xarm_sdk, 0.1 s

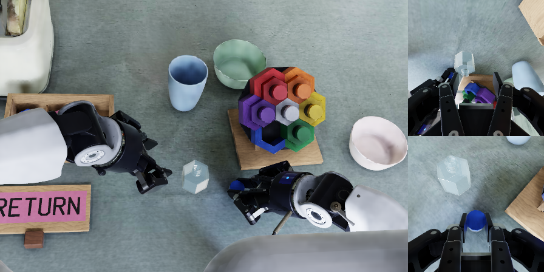R 377 -39 24, 47 46 -75, 72 -69 2, 28. L 402 113 100, 27 -53 -80, 93 35 9, 57. Camera -24 178 845, 53 -17 -83, -11 -99 13
right.set_servo_cartesian([377.4, -39.3, 24.2, 178.1, -41.2, 47.2])
right.set_gripper_position(270)
left.set_servo_cartesian([402.3, 113.1, 99.7, 173.8, 36.1, 106.8])
left.set_gripper_position(547)

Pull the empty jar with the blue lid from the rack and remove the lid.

right.set_servo_cartesian([375.9, -37.3, 33.6, 178.7, -40.8, 46.8])
right.set_gripper_position(400)
left.set_servo_cartesian([420.1, 130.0, 118.2, 172.2, 27.7, 103.4])
left.set_gripper_position(534)
